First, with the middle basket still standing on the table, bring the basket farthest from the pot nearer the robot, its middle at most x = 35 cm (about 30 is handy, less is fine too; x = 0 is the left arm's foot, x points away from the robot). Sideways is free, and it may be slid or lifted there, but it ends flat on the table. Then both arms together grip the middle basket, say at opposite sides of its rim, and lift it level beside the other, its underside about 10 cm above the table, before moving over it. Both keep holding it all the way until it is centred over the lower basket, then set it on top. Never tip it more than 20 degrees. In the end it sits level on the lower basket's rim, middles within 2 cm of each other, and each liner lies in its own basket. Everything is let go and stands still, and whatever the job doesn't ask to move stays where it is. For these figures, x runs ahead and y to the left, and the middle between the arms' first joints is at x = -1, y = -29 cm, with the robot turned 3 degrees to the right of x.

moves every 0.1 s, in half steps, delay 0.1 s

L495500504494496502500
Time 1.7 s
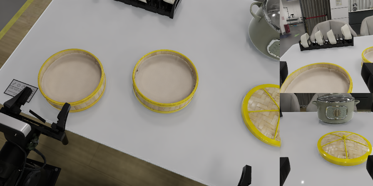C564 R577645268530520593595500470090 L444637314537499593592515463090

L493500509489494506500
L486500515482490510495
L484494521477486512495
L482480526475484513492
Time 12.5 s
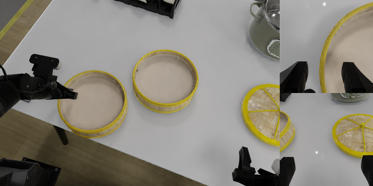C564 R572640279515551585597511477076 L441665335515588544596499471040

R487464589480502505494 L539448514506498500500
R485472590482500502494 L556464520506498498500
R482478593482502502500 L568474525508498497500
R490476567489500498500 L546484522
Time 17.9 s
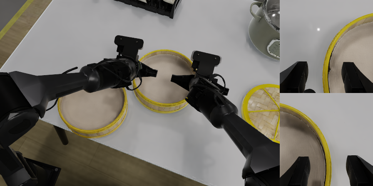C564 R548666341518579559596500471041 L498665355517578561596500473040

R501520497 L498522494
R501516497 L498522494
R503516497 L498520494
R503516497 L498520494
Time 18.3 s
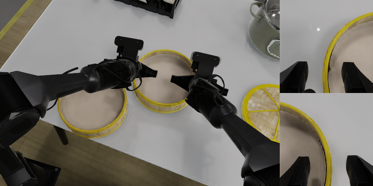C564 R548667341517579559596500472041 L498666355517578561596500473040

R501514497 L499518496
R501508497 L499510498
R499504498 L500504500
hold
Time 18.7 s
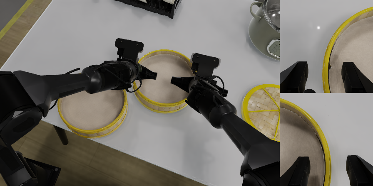C564 R548669341517579558596500472041 L498668355516579560596501473040

hold
hold
R500500500500500500460 L500500500500500500460
R500500500500500500460 L500500500500500500460
R500500500500500500475 L500500500500500500475
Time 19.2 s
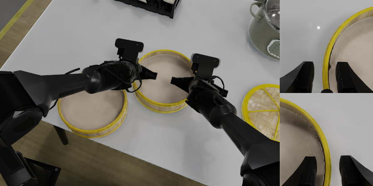C564 R548669341517579558596500472025 L498668355516579560596501473025

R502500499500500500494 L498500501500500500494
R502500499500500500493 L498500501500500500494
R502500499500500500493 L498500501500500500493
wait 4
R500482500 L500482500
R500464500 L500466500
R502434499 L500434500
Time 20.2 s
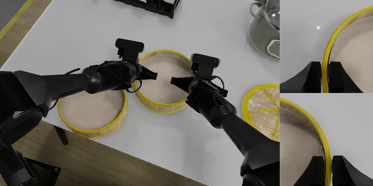C564 R548669341517580558596500472007 L498668355517579559596501472007

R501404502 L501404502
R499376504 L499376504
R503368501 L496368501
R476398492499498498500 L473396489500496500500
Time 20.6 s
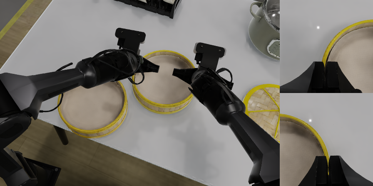C564 R548655341517580558596500471000 L498655354517579559596501472000

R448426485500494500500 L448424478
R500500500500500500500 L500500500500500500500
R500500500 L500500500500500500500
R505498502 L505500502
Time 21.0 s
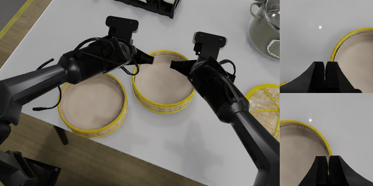C564 R546647340517580557596500471000 L494646353515580558596502474000

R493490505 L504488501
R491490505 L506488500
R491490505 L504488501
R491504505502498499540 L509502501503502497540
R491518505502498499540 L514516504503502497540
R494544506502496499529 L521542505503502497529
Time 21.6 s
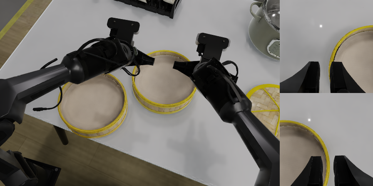C564 R547648340518580557595500470022 L494647353514580558596502474021

R492564507504496499508 L526560508503504497510
R490550508 L524554507
R490544508 L518552504
R490540508 L516548503
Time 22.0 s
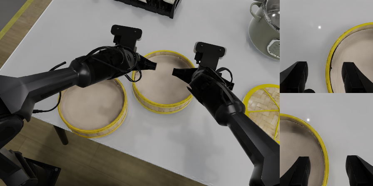C564 R548657340519580557595499470040 L496654354516579559596501473040

R489540506 L513548502501502497500
R491538503503496501500 L511544500
R491530503 L509536501
R491524503 L508530499
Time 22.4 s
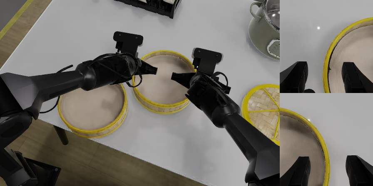C564 R548662340518579558596499471040 L497660354516579559596500473040

R492520503 L506526498
R494520502 L506526498
R494520500 L504526499500502500500
R494520500 L504526499
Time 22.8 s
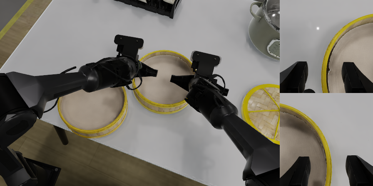C564 R547666340518579559596500471040 L498664355517578560596500473040

R494516500 L503522497
R496510499 L501516497
R496506499 L499512498
R496504499 L501508497
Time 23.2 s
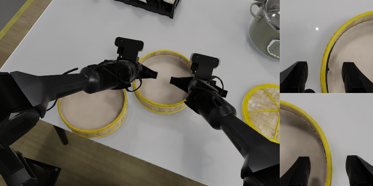C564 R547668340517579559596500471040 L498666355518578560596499472040

R496502499 L501508497
R496502499 L499508498
R496502499 L499508498
L499508498
L499504498
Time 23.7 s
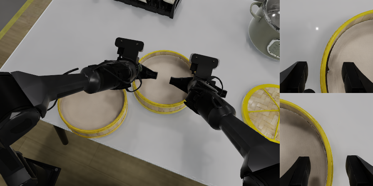C564 R547668340517579559596500472040 L498667355518578560596499472040

hold
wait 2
R504504501 L495506498
R508508499 L492510496
R510510499497500499500 L492512496498498501500
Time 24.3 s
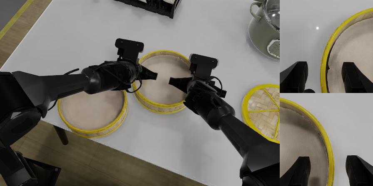C564 R547668340517579559596500472040 L498668354517578560596500472040

R508508497 L496506499
R506504500
R506502498500500500460 L498502501500498500460
R506502498500500500460 L500502500500498500460
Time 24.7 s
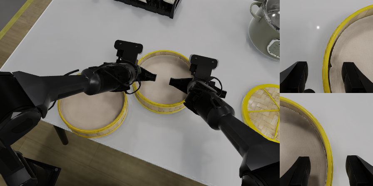C564 R547669340518579559596499472032 L497668354517579559596500472033

R506502498499500503476 L500502500500498500475
R504502501501500502493 L500500500500500500493
R504502501501500502493 L500500500500500500493
R502500499501500502493 L498500501500500500493
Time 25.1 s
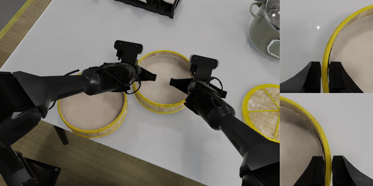C564 R547669340518579559596499472008 L497669354517579560596500473008

hold
hold
hold
hold
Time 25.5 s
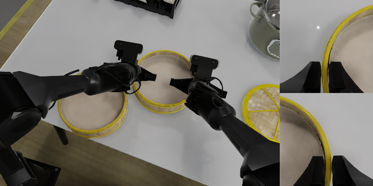C564 R547669340517579559596500473008 L497669354517579560596500473008

hold
hold
R502484499 L500482500
R502466499 L500466500
R502434499 L500434500
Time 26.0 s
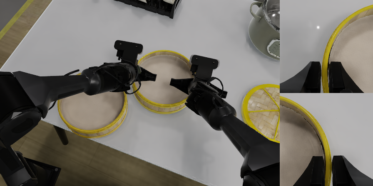C564 R547669340516579559596500473008 L497668354517579559596500473008

R501406502 L499404503
R499378504 L499376504
R498366505 L499366503
R473388497 L473392490
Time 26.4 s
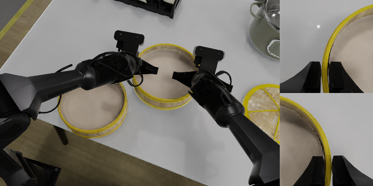C564 R548658340517580557596500472008 L498656354516580558596501473008

R447412489502496499493 L450416479502496499493
R450444490 L455446482
R440466487503494501493 L446468479
R431478484503494501493 L437484473503496497493
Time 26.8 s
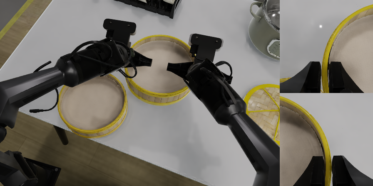C564 R542647338516581557597499474008 L491645351514580558597501475008

R426480484504494501493 L433488473
R425478486506494500493 L432486475505496496493
R423480487506494500493 L431488478505496496493
R428480489506494500493 L433490479505496496493
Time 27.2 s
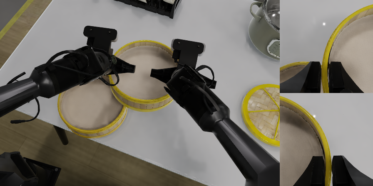C564 R530647334513581557598499478008 L479645345512581558598501479008

R426482488506494500493 L433490477505496496493
R425482486506494498493 L433492477505496496493
R431482486506494498493 L438494480505496496493
R431484486504494499493 L437494478505496496493
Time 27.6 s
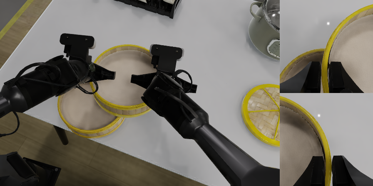C564 R517647331510581558598500482008 L466645339509580559598502483008

R429484485504494499493 L434496477503496497493
R433484485504496499493 L440496479
R437484484504496499493 L445494481503498497493
R445484488506498498493 L450496484
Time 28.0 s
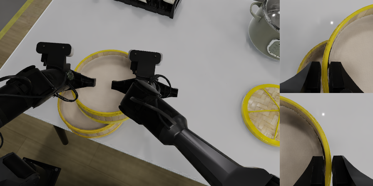C564 R505647328508581558599500487008 L454645334507580559599501486008

R452484490506498498493 L459496487503500497493
R461484493 L469496492503500497493
R471482497505500496493 L480496497
R478482499505500496493 L485494501503500497492
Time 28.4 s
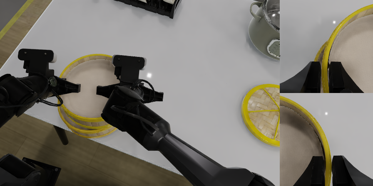C564 R496647325506581558599501489008 L445645330506580559599501489008

R483482500 L492496501
R487484498 L494496502
R489484498 L495496504
R489484500506502498493 L498496505
